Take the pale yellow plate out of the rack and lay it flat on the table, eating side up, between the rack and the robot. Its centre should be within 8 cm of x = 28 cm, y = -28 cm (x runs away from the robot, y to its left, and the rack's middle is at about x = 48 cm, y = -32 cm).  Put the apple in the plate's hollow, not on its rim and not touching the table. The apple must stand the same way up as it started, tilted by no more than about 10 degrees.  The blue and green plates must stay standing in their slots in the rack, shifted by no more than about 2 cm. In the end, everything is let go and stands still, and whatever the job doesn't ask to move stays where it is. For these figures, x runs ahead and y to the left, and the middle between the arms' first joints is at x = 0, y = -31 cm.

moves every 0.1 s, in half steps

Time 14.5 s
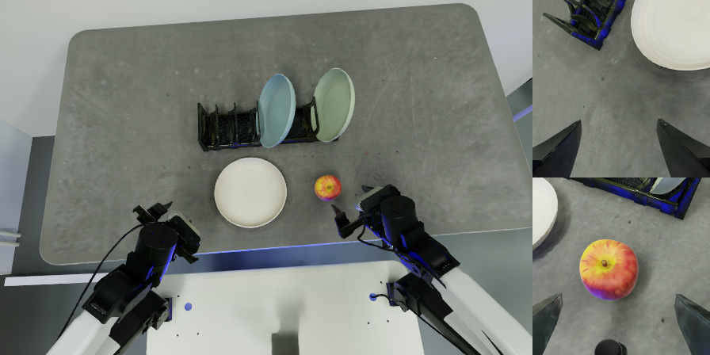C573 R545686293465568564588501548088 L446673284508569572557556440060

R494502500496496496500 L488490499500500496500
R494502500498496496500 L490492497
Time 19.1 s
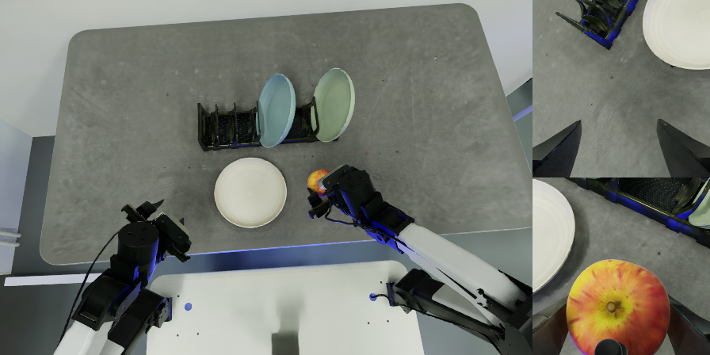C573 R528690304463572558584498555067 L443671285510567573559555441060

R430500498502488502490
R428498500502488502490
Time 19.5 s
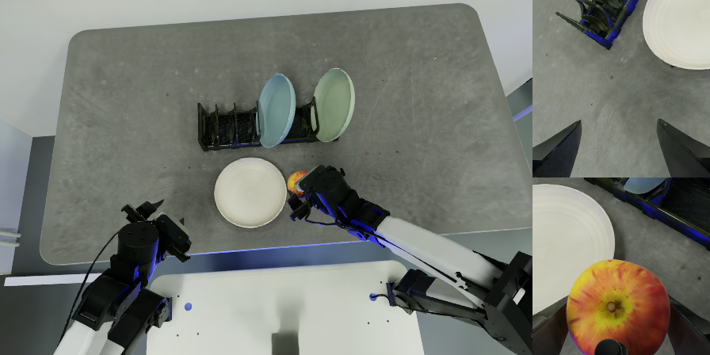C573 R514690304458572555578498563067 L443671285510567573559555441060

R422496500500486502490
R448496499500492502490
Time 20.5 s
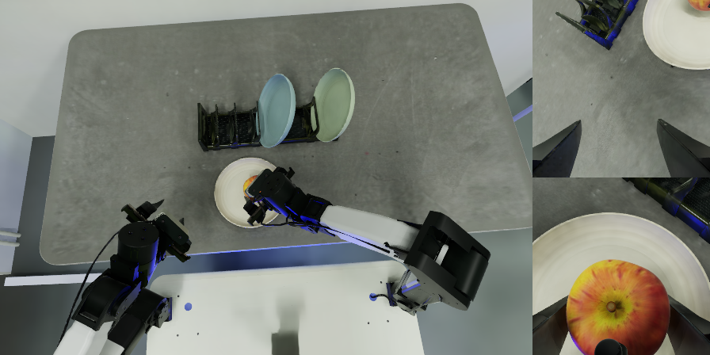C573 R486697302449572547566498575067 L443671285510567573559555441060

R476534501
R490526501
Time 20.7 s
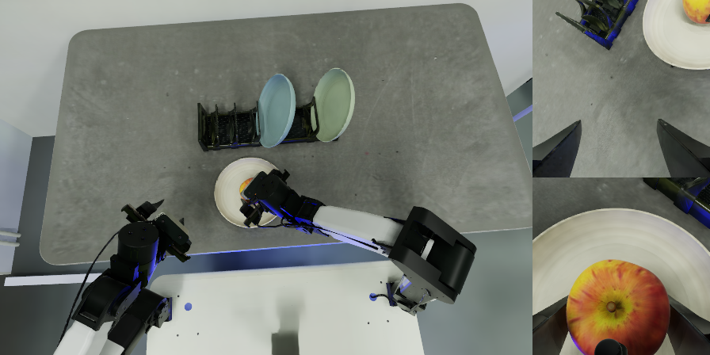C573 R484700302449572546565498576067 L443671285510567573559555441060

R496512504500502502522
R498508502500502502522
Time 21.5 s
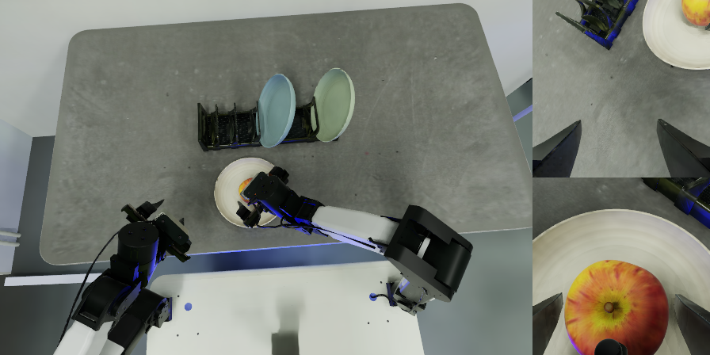C573 R484701302448572547566499576088 L443671285510567573559555441060

R525454481
R529426476
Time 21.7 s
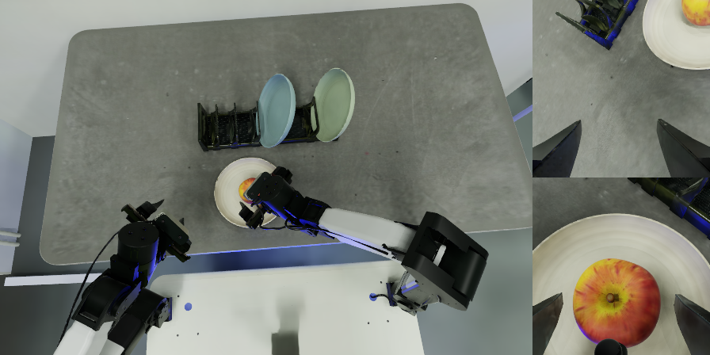C573 R486694301447571547565499576088 L443671285510567573559555441060

R531420476
R535416474
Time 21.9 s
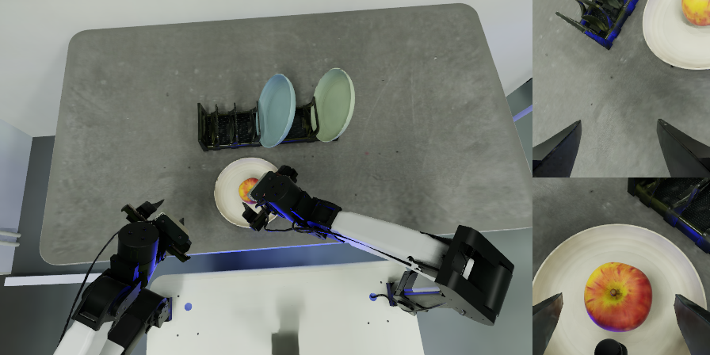C573 R488688299447570547565498576088 L443671285510567573559555441060

R534410474
R521446483
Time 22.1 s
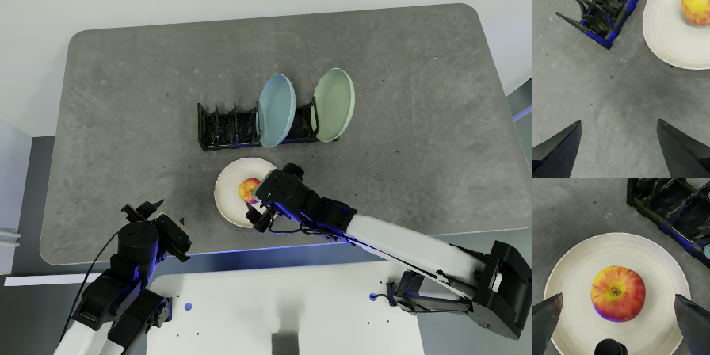C573 R490677297446570547565498576088 L443671285510567573559555441060

R512486493
R508510496496502496500
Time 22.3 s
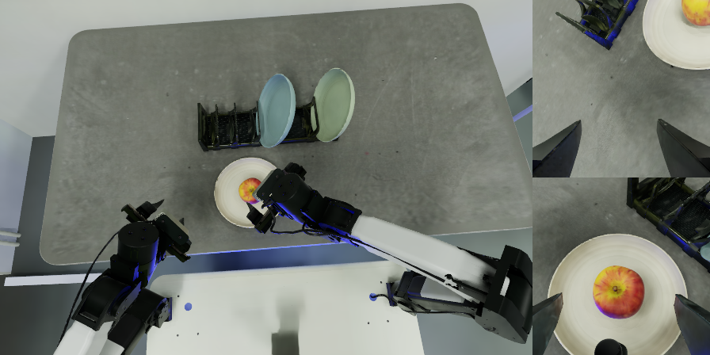C573 R491676296447571547565498576088 L443671285510567573559555441060

R504506498
R502504500
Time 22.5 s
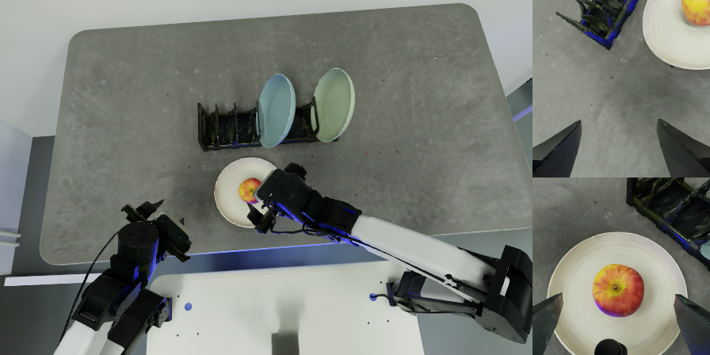C573 R491676296447571547565498576088 L443671285510567573559555441060

R502504500
R502504500
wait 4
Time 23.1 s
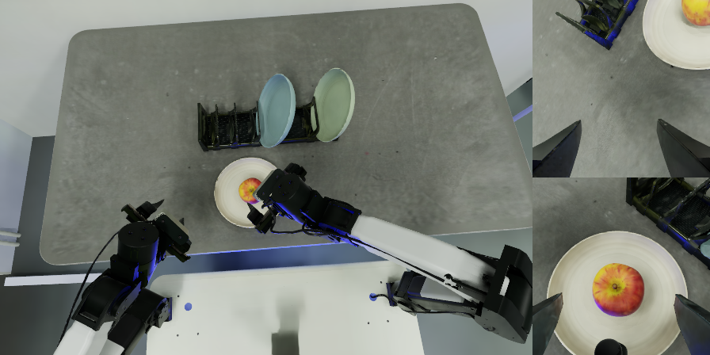C573 R492677296448571547565498576088 L443671285510567573559555441060

hold
hold
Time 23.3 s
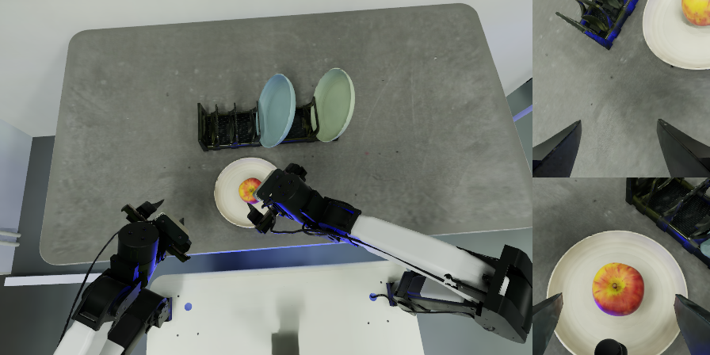C573 R492677296448571547566499576088 L443671285510567573559555441060

hold
hold
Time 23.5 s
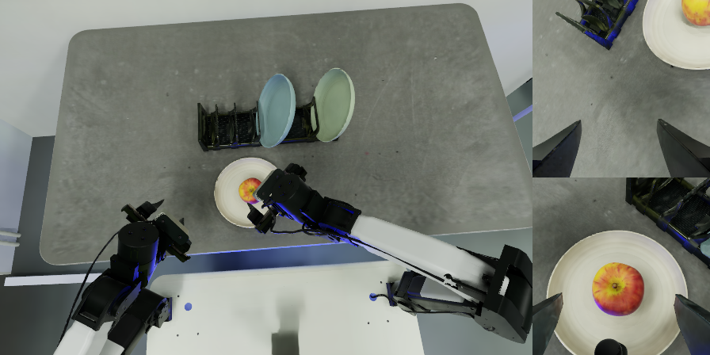C573 R492677296448572547566499575088 L443671285510567573559555441060

hold
hold
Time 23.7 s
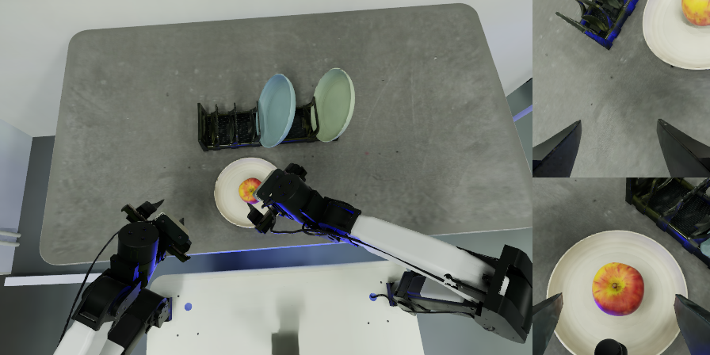C573 R492677296448572547566499575088 L443671285510567573559555441060

hold
hold
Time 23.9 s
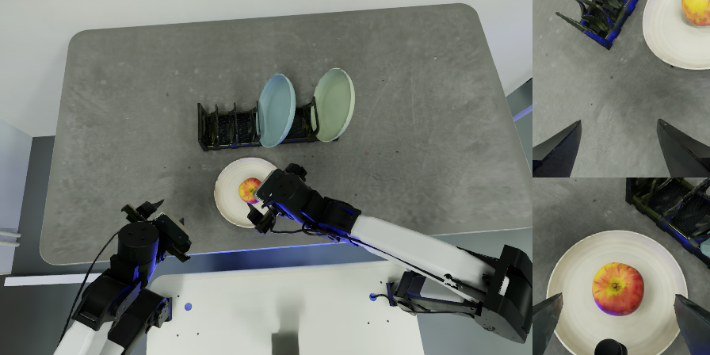C573 R492677296448572547566499575088 L443671285510567573559555441060

hold
hold
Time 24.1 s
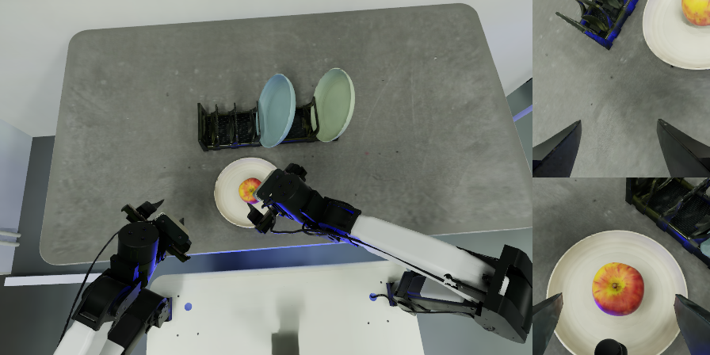C573 R492677296448572547566499575088 L443671285510567573559555441060

done
